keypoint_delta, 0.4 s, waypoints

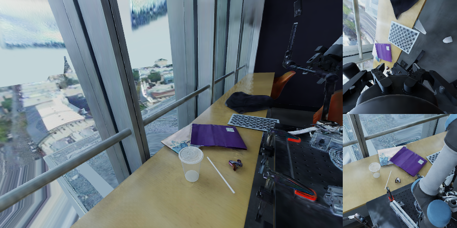R 715 169 681, -59 81 -1, 80 58 -16, 85. Camera 481, -4 40 92, 99 10 0

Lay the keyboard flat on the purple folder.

R558699545469400538414464544
